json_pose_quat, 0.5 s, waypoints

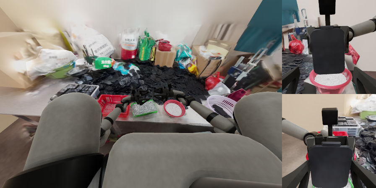R 488 -44 246, 1 100 0, 100 -1 -2, 54. L 491 7 216, -2 -97 25, -100 1 -1, 75. Base. Camera 64 58 677, 70 0 -72, 0 -100 0
{"right": {"position": [0.488, -0.044, 0.246], "rotation": [0.501, -0.510, -0.492, -0.497], "gripper": 0.054}, "left": {"position": [0.491, 0.007, 0.216], "rotation": [0.561, 0.428, -0.439, 0.557], "gripper": 0.075}, "base": [0.000, 0.000, 0.000]}

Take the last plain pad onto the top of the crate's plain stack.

{"right": {"position": [0.492, -0.043, 0.251], "rotation": [0.501, -0.503, -0.494, -0.502], "gripper": 0.043}, "left": {"position": [0.492, 0.006, 0.217], "rotation": [0.562, 0.426, -0.434, 0.560]}}
